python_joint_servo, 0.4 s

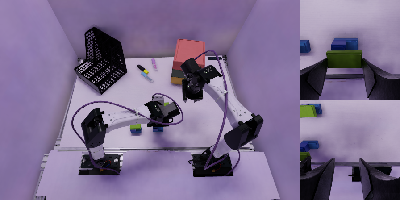R joints 27 88 94 -79 9 27, 260 -180 215, 32 0 -95, -1 -100 0, 43. L joints -68 101 82 -57 -25 -66, 182 -15 104, 48 -2 -88, 1 -100 3, 61. Camera -185 8 952, 52 2 -86, 0 -100 -2
right.servo_j([0.476, 1.535, 1.638, -1.381, 0.154, 0.465])
right.gripper.move(0.043)
left.servo_j([-1.179, 1.771, 1.423, -0.986, -0.441, -1.144])
left.gripper.move(0.061)

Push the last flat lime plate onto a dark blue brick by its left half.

left.servo_j([-1.185, 1.765, 1.396, -0.943, -0.471, -1.122])
left.gripper.move(0.048)
